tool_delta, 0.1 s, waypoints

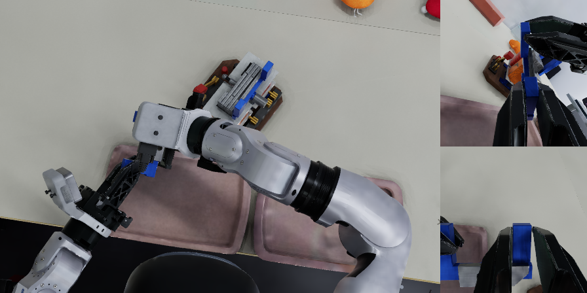R -105 785 239, -76 53 37, 25 -28 92, 18. L -120 815 182, 57 1 82, 54 -76 -37, 9. Camera 916, 0 97 25, 100 0 0

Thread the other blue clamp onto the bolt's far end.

R500499500500500500506 L501501501499500500491
